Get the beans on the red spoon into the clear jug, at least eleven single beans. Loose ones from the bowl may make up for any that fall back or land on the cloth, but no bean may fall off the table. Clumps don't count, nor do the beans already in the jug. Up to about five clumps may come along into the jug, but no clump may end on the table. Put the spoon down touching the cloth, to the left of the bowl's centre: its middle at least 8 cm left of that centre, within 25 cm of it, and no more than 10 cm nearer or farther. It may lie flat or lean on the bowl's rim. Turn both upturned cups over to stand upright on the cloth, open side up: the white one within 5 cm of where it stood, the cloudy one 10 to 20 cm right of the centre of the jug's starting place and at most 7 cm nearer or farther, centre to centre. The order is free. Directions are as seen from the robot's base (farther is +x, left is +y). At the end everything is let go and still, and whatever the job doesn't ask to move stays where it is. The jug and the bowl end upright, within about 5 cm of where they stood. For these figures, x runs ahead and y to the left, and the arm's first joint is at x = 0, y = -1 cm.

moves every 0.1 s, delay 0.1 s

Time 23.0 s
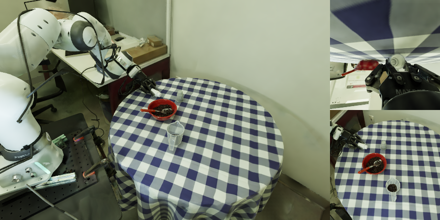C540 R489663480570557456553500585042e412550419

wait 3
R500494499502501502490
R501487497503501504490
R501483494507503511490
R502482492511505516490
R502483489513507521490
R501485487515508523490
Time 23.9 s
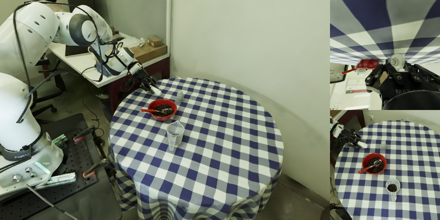C540 R490658479562568459556499583042e416542416

R499489486516508523490
R498492487516507523490
R496494487516507523490
R496496488516507522490
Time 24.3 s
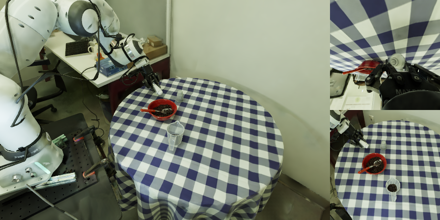C540 R491655477544583467561500579042e424532408

R497497489517507521490
R498497489518508521490
R498498490518508521490
R500498490518508520490
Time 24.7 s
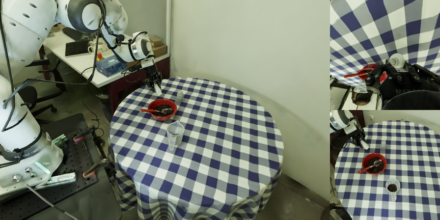C540 R491653474523595480566500575042e432525399

R501498491519508520490
R501499491519508519490
R502500491519509519490
R503501491520509518490
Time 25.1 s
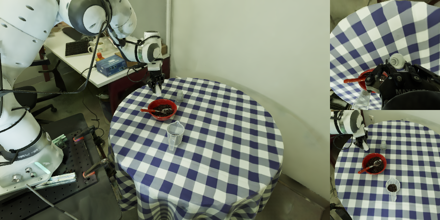C540 R490653472502600498571500570042e440521388

R504502492520509518490
R505503492521509518490
R506506494521509518490
R507510495522510517490e531522460
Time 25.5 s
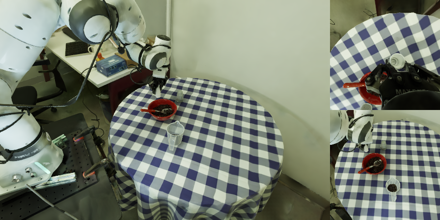C540 R490651468484597517576501566042e448521376

R508514497519509515490e528526466
R509517499516508512490
R509516501513507510490
R509514504510507507490
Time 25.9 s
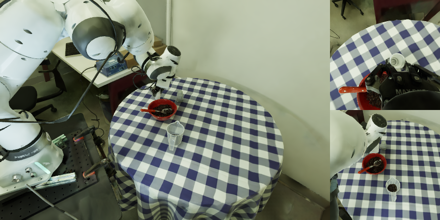C540 R490654465472589536579500561042e455526364

R510513504507506505490
R510513504505505503490
R510514503503505503490
R511512503503505502490
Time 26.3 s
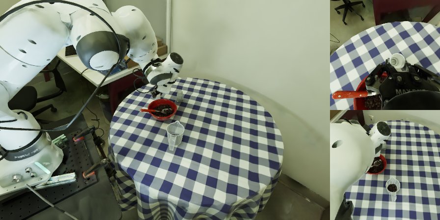C540 R489656465470587540580500561042e458529361

R512510503502505502490
R513508502502505502490
R513507502502504502490
R513506502502504502490
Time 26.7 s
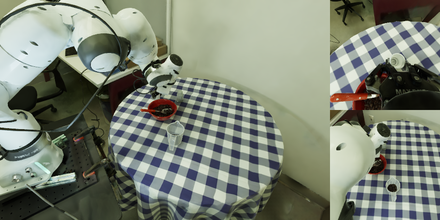C540 R489657466469586540580500560042e458530361

R513506502502505502490
R512506502502504502490
R509506502
R506504502
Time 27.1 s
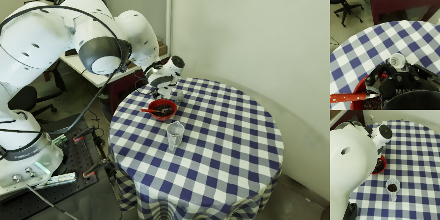C540 R492658466469585543582500557042e459532361

R502502502
hold
R498498500
R498498500
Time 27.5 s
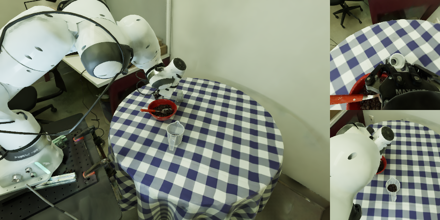C540 R493659466469584544582500557042e460533361

R498498500
R498499499
R499499499
R499499498
R500499498
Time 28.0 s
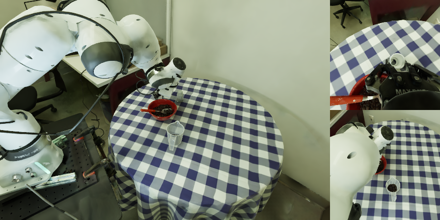C540 R492659467469584544582500557042e460533361

R500499497
R500499497
R500499497499500499522
R500499497499500499522
R500499497499500500522
R499500497499500500516
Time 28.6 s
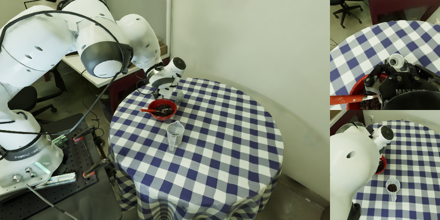C540 R493659467470585544582500557052e460533361

R498501498499500500507
R498501498
R498501499
hold
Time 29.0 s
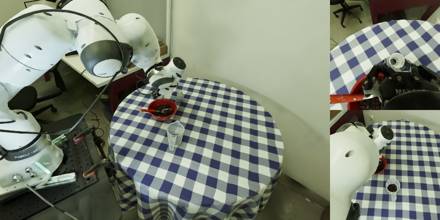C540 R492659466470585543582500557064e459533361

hold
hold
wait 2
R500491499500500500516
R499482498500500500516
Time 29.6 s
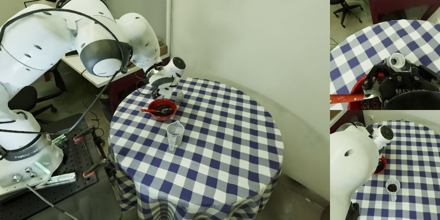C540 R492659466470585543582500557065e459532361

R497468492499495499514
R493456487499490498505
R491454483499484496500
R491459480499478493500
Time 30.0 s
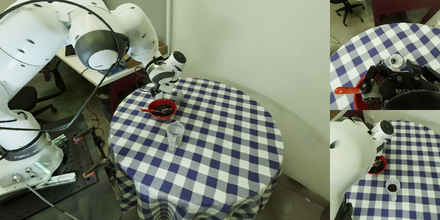C540 R492649465468586540578500563080e456526360

R491467477499475492500
R491474476499473491500
R491478476499472491500
R492480475499472491500
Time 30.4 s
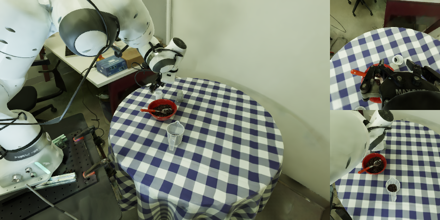C540 R489640459466589530560496580080e452517358

R492481475499472491500
R493481474499472491500e485478492
R493482473499472491500e484478492
R493483471499472491500
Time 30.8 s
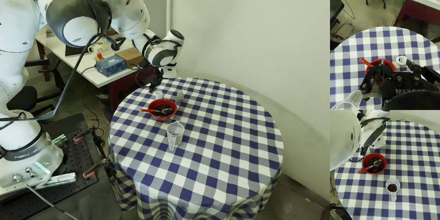C540 R486635452467592519537494593080e448512356

R492485470499471490500
R492487469499471490500
R492489469499471490500
R492490469499471491500
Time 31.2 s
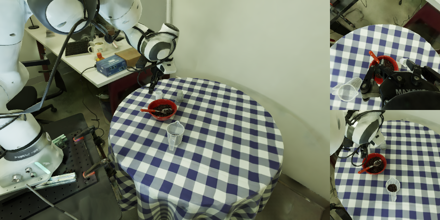C540 R483632445470595510514494599080e444506355

R492493469499471491500
R492494469500471491500
R492498470500470490500
R493500472500472490500e479481493
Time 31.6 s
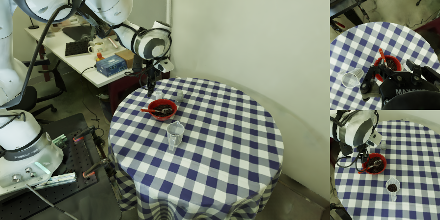C540 R479631434476597499484497599080e439500353

R496500481501478492500e482485496
R498501486502483493500
R501502490502486493500
R503504491502488494500
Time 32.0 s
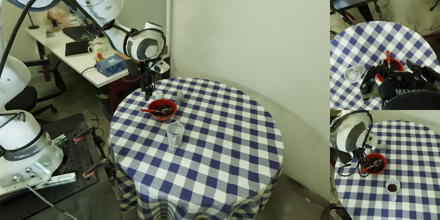C540 R476632428480598494470500595080e435497352

R504504493503489495500
R505503496503490495500
R506504498503492495500
R506504499503493496500
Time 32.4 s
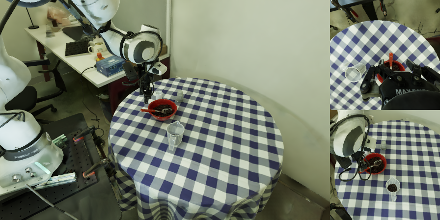C540 R474634424483598492463502593080e433496352

R505504500503494496500
R506503502504494497500
R507500504504494497500
R508499506504495497500
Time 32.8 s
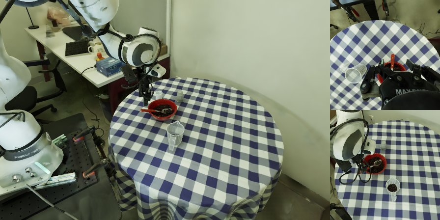C540 R473636422483598492462502593080e433496352

R508498507504495497500
R508497507503495497500
R508497507503495497500
R506497506503496497500
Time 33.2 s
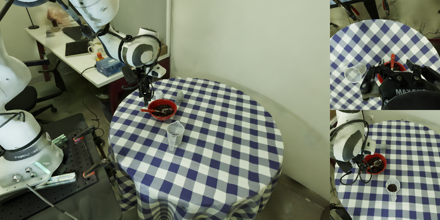C540 R474636423485599492461501592080e433496352

R504498505502497498500
R501499504
R500500502
hold
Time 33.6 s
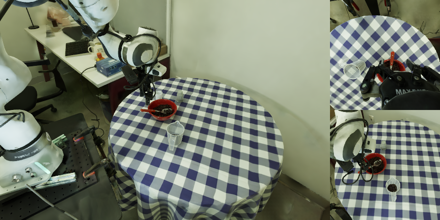C540 R476635424487599493458501591080e433496351

hold
hold
hold
R498510499500501501487
R496519498500502501487
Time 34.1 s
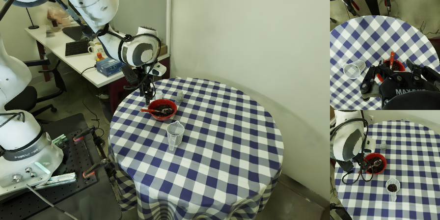C540 R475635424487599493457501591078e433496351

R495533497500502501476
R494544497500503501485
R494538500500503501487
R495534503500502501489
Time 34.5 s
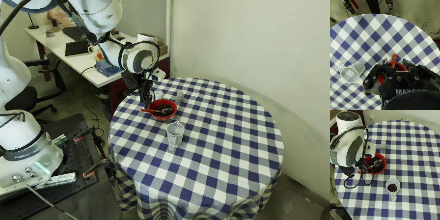C540 R474642422487599494457500590056e436498351

R497528504500502500495
R499519504499502500494
R500512504
R502506504499503500493
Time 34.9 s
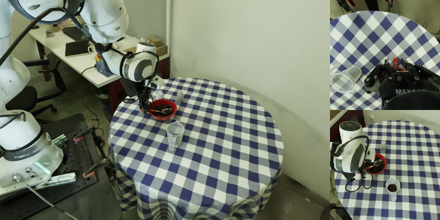C540 R472650422486599495457499590046e441502352

R504504504499503499495
R504503504499502499491
R503503504499502499495
R501502503499501500490
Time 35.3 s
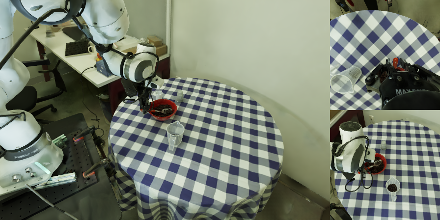C540 R473650422487599494459500591037e441503353

R501501502499501500494
R500500500500500501490
R500499498500500501495
R500499498500500501469
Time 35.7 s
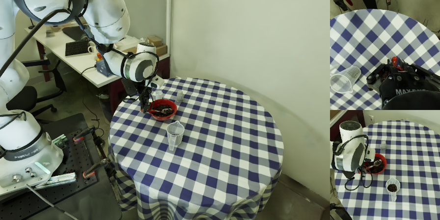C540 R473650423487599494459500591029e441503354

R500499498499500501474
R499499498499500501475
R499499497499500501483
R499499497500500501483
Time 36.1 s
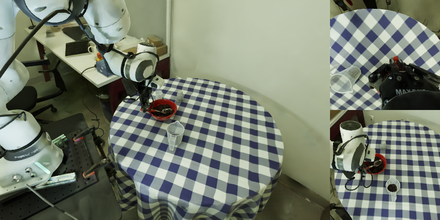C540 R474650423487599494460500591018e441503354

R499499498500500501483
R499499498
R499499498
R498499499
R498499500
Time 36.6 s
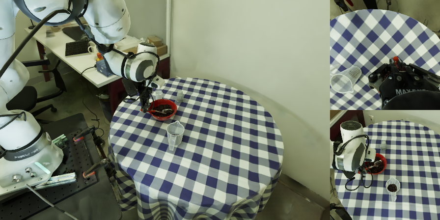C540 R474650423487599494460500592018e441503353

R498493500
R498487501
R498476499500499499490
R500467496
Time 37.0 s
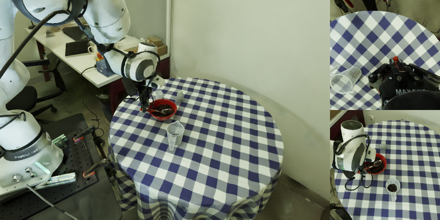C540 R473649423485599495460499592018e441502352

R500456489500500496490
R499449482500502495490
R495449476499508494490e436456498
R492452473498514494490e429457504
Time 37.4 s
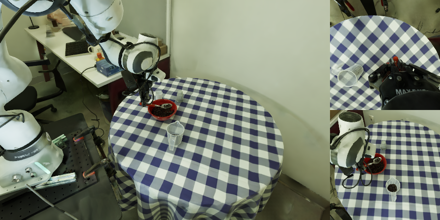C540 R473637423485599498463496593018e433496350

R491461474497520494490
R492469475496523494490
R496478475496526495490
R499485476497528495490
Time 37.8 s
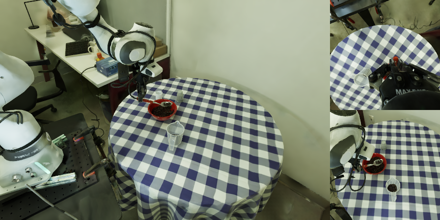C540 R471629418485599500481497598018e421488350

R503491474497527495490
R506495472498526495490
R509498469498523495490
R510499469499519495490
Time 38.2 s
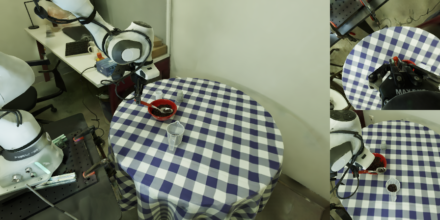C540 R470627412484599501506500600018e413485351

R510499474499514495490
R509498477499510494490
R508498480499507494490
R507497482499505494490
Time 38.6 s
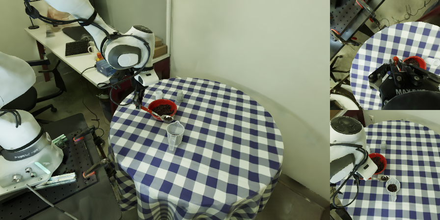C540 R471628404484599503519500598018e411484350

R507497484499504495490
R507496486499503495490
R507496487499502495490
R507497487499501495490
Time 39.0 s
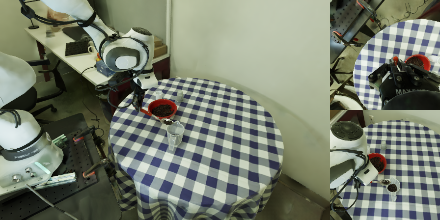C540 R471629401485599503523501597018e410484350

R507497487500500495490
R507497488500500495490
R507496490500500495490
R507495493499500495490
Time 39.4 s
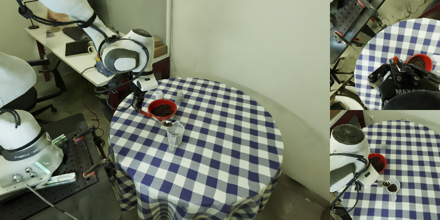C540 R471629398485599503523501597018e409484350

R507495495499500495490
R507495496499500495490
R506495496500500495490
R505496496499500496490
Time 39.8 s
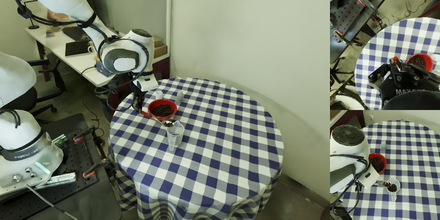C540 R472629398487599503523500597018e408483350

R503497497499500497490
R501498499
hold
hold
